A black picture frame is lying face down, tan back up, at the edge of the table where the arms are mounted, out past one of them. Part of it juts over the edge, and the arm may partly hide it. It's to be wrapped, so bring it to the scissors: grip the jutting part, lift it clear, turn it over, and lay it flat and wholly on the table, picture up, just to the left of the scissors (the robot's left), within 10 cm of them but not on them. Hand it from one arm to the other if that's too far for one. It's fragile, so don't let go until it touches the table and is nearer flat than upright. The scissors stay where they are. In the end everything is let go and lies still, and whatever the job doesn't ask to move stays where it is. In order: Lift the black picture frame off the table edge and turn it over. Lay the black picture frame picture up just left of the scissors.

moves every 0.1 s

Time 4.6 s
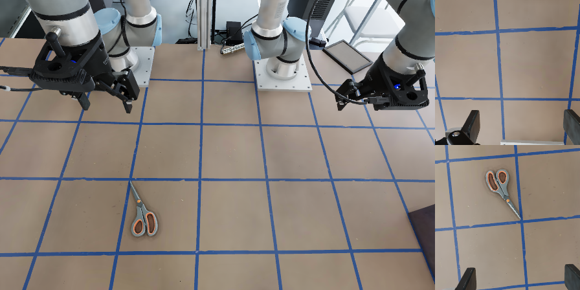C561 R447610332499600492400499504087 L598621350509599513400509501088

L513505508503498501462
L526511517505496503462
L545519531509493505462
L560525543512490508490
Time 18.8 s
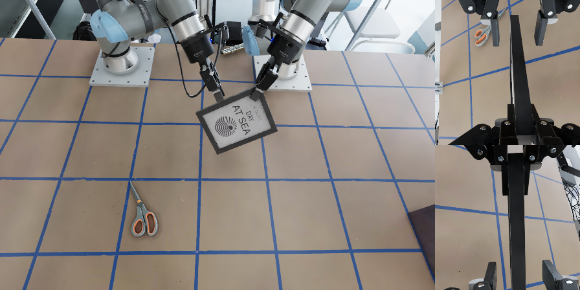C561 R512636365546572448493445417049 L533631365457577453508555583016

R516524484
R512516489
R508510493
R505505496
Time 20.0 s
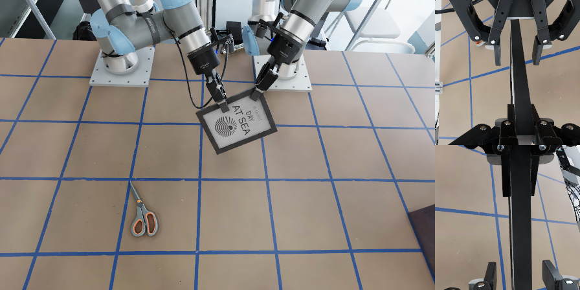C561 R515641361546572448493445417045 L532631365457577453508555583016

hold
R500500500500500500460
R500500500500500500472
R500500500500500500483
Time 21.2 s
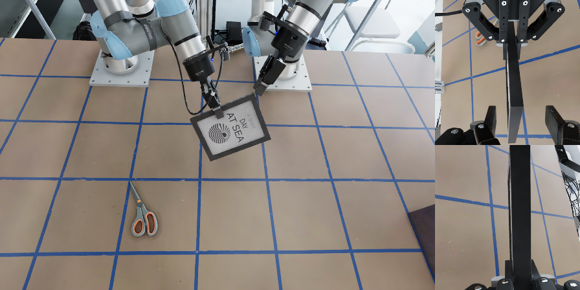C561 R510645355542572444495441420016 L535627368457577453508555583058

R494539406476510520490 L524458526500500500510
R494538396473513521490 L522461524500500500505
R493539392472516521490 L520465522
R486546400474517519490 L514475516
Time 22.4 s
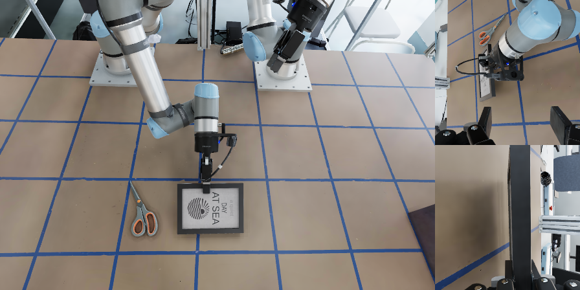C561 R502680310503549413501413451016 L542614376457577453508555583066

R497521499
R498514499
R499509499
R499505499
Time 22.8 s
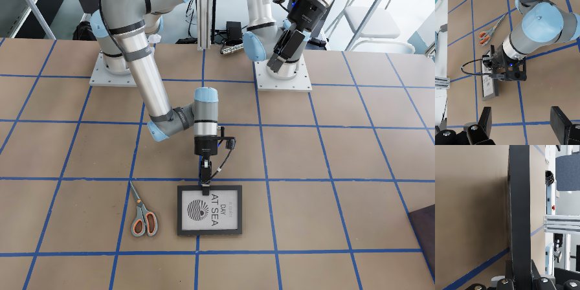C561 R502684310503548412501412452016 L542614376457577453508555583066

R499503499
R499502499
R499502499
hold
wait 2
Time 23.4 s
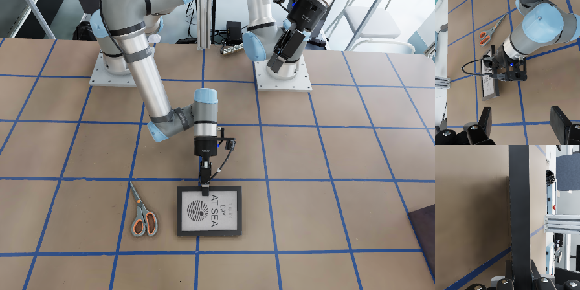C561 R501685309503548413501412452016 L542614375457577453508555583066

hold
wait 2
R500499492501500500540
R500500484503500500540
R500502486504500500540
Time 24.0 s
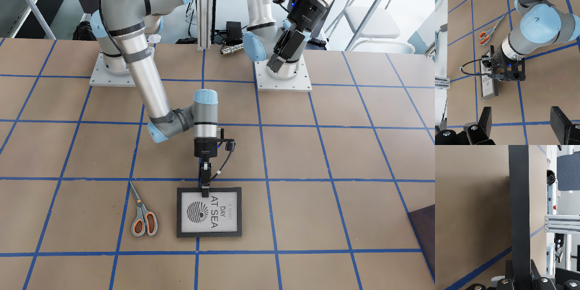C561 R501685308503549413501413451018 L542614376457577453508555583066

R500504490505500500540
R500508495506500500540
R501510499507500500540
R501512501509501500539
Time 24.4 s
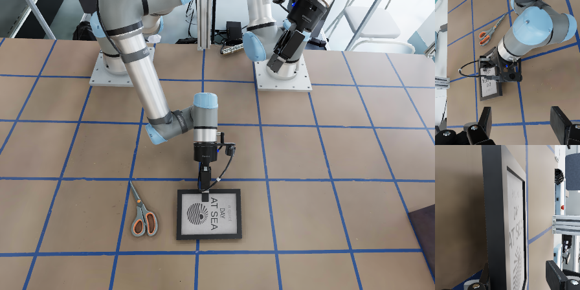C561 R501688306502554416502416446057 L542614376457577453508555583066

R501514502512501500531
R500512504512501500530
R500510507511500500521
R500505512508500500507
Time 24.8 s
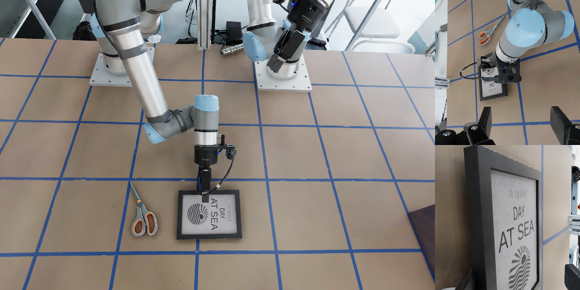C561 R501691307502562421502421438087 L542614376457577453508555583066

R500502516505500500500
R499497523
R500493529
R500484536
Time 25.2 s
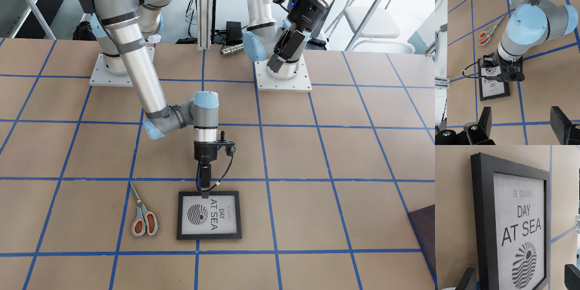C561 R501691312502564424502424436087 L542614376457577453508555583066

R500476542
R500464544
R500456544
R500453539
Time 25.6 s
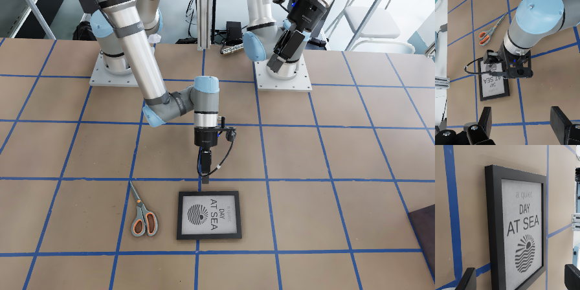C561 R501684322502564424502424436087 L542614376457577453508555583066

R500453534
R500464524
R500475515
R500485509
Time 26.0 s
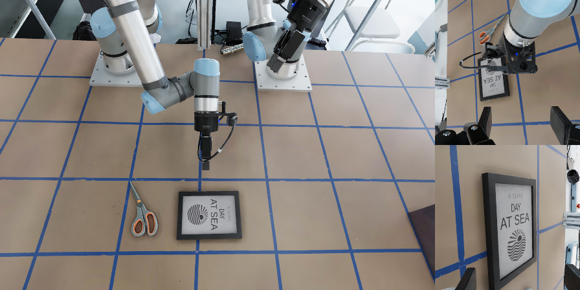C561 R501676328502564424502424436087 L542614376457577453508555583066

R500492505
R500495503
R500497502
R500498501
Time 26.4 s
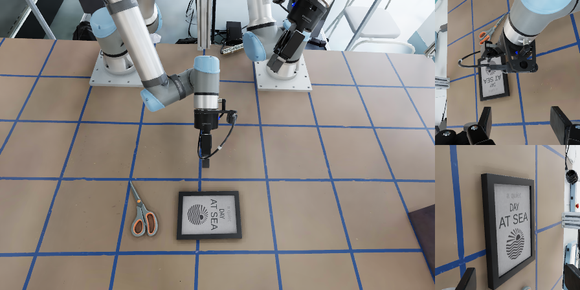C561 R501674329502564423502423436087 L542614376457577453508555583066

hold
hold
hold
hold
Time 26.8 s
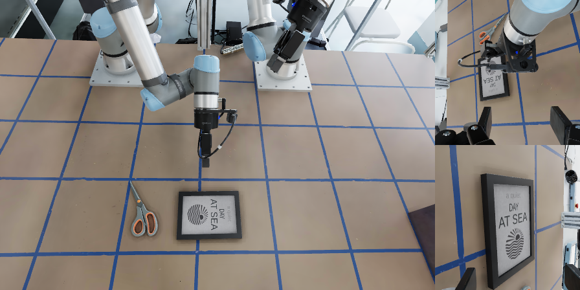C561 R501674329502564423502423436087 L542614376457577453508555583066

hold
hold
hold
hold
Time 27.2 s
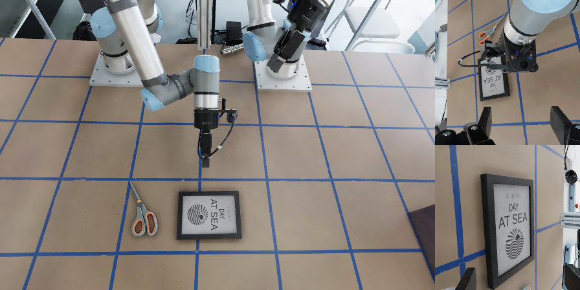C561 R501674329502564423502423436087 L542614376457577453508555583066

hold
hold
hold
hold
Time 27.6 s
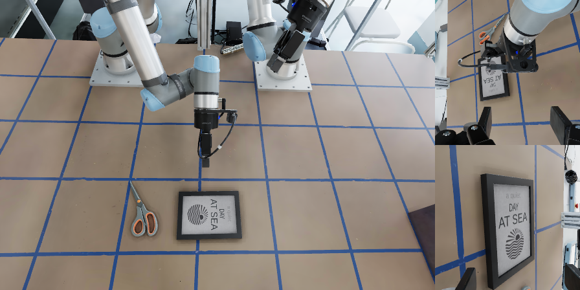C561 R501674329502564423502423436087 L542614376457577453508555583066

done
